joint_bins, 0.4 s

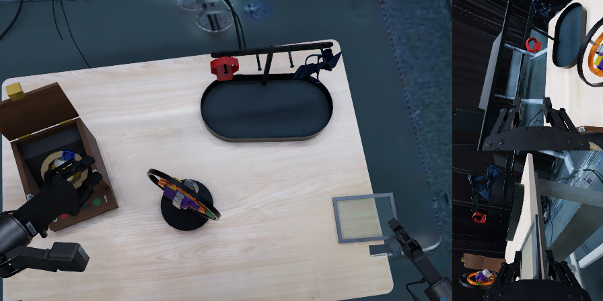R joints -26 55 -39 -64 125 -4 67, 254 -380 7, 91 39 -12, -1 -26 -97, 32. L joints 29 41 -23 -126 8 -23 -46, 375 189 289, 63 -72 -29, -50 -10 -86, 31. Camera 120 -1 1121, 30 -4 -95, -13 -99 0

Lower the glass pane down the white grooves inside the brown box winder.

118 133 137 115 128 125 124 50 128 128 128 128 128 128 128 104
